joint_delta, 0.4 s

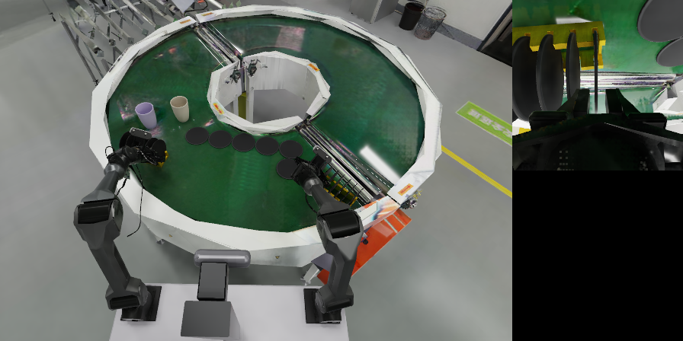R joints 12 111 -74 -50 41 93, 461 -303 119, 55 -40 -73, 69 72 11, 15. L joints 9 117 -86 -23 28 41, 529 351 126, 67 -7 -74, 21 97 10, 17. Camera -147 -47 1011, 56 -2 -83, 1 -100 3

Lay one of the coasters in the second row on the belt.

R497503501495492501501 L500500500500500500499
